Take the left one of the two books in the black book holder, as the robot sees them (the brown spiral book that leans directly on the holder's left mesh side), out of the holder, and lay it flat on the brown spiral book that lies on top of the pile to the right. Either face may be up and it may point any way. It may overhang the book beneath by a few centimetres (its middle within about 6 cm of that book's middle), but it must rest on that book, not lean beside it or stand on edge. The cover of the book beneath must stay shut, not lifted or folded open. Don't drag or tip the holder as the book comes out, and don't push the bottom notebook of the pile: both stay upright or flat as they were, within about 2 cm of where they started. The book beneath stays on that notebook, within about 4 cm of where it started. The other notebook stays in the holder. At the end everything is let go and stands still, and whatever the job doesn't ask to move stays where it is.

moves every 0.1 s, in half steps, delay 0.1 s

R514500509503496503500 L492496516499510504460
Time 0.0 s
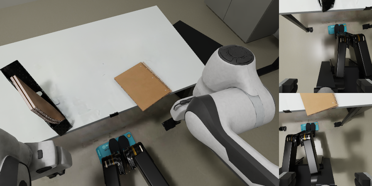C558 R547642315499600502595500532078e586576201 L429646267502600496594499534079e469576158

R527500519505492504500 L482490532498522506460
R555502537510482508500 L465482562496542511468
R579504550516474510500 L452480591494558517490
R596506559519470511500 L441482615491568520508
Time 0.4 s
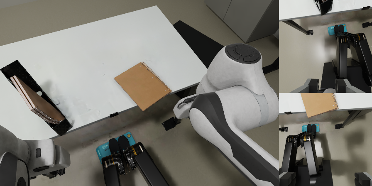C558 R550641318496600505593502536078e587576201 L426644270498600496597502523025e468575161

R603510561519468511500 L438484628489572519500
R601512561519468511500 L434488633489572519500
R599514560519468511500 L431490635489572519500
R596516563518468509500 L430490634489572519500
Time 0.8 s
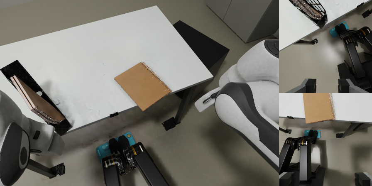C558 R564640327486598514587506549078e590577202 L418640286486599497598514489029e462570174

R595516565518468509500 L428490633491572520500
R592516570517468506500 L427490635491572520500
R589514575516468508500 L427490635491572520500
R586512580516468508500 L426492637490570522500
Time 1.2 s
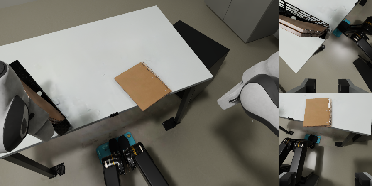C558 R579641334477595522578505562078e594577204 L408637304475597500586522455029e456568190

R585510582516468510500 L427496640490570522500
R582510583515468512500 L426498643490570522500
R584510584515468512500 L425502647491568520500
R576508577514470509500 L430504634493560519500
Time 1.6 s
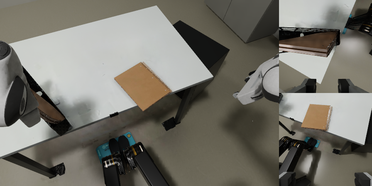C558 R593642343467591526567503574078e599576211 L399635322467594508563528427029e451569204

R567508572512474507500 L434506623494554517500
R549506558509480505500 L447506598494542515500
R536506547506484502500 L457506576495532513500
R518506532502488501500 L469504548497520509500
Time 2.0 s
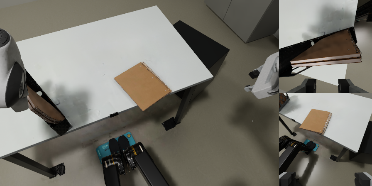C558 R603642351459587529558500581078e603575220 L391635338463592514541530414029e447572217

R508506520498492499500 L478502530497512508500
R501506513496494499500 L485502518498508506500
R498506510 L488502510499506504500
R498508510 L488504509499506504500
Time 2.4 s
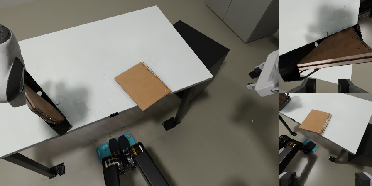C558 R605642353458586529556499583078e604575222 L389635342462591516536530412029e446573221

R500508511 L489504507
R501508509 L489504507
R504506508 L491504507
R502504505 L496504505
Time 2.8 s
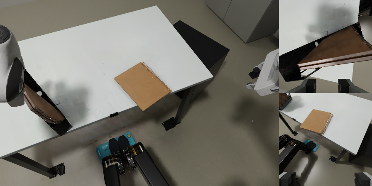C558 R605642354458586528554500584078e603574224 L388635342461591516533530411029e446574221

L499502504
hold
hold
R500498496
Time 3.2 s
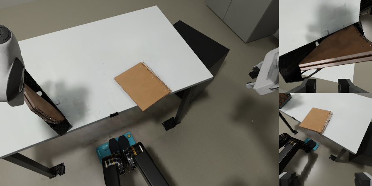C558 R605643355459587527554500584078e601573226 L388636343461591516533530410029e445574222

R500498496
R497498497
R497498497
R497498497
R497498497
R497498497
R497498497
R497498497
R497498497
R497498497
R497498497
R497498497
R497500497
R497502497
hold
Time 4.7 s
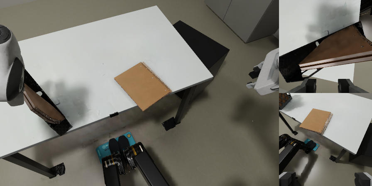C558 R605642354458587527554500584078e602573225 L388636343461591516533530410029e445574222

hold
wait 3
L503514503
L503528510500498500500
L504546512
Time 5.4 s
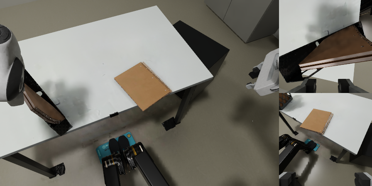C558 R605643354458586527554500584078e602574225 L388636343461591516533530410029e445574222

L504560518
L502564518
L502562518
L501544513502494501500
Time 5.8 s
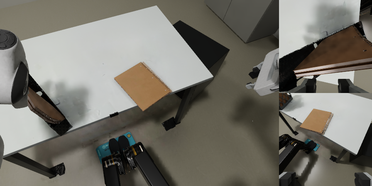C558 R605643354458586527554500584078e602574225 L388642344461591515532529410029e445575224

L500526511502494501500
L499514508504494501500
L499508508
L501508509
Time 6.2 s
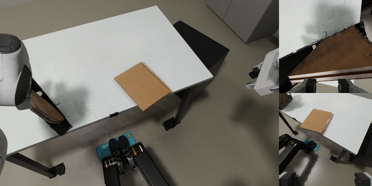C558 R605643354458586527554500584078e602574225 L388645344461591515533529410029e444576225

L501508509
L502508507
L502510507
L500508504
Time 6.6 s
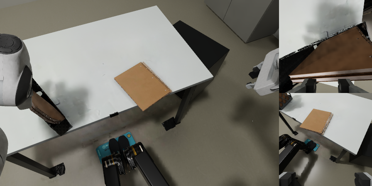C558 R605643354458586527554500584078e602574225 L388646345461591516534530411029e444576225

L499504502
hold
hold
L498496499
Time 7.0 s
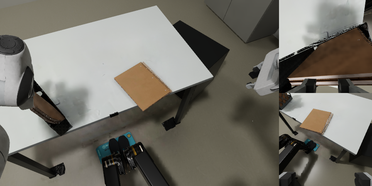C558 R605643354458587527554500584078e602574225 L388647345461591516534530411029e444576226

L498496499
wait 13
L503504499
L504510501
L504516501
L504522501
L506526496
L507532492
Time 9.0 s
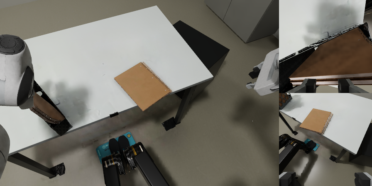C558 R605643354458587527554500584078e602574225 L389646346460590516534531411029e444576226

L507530494
L506524496
L503518497
L503514497
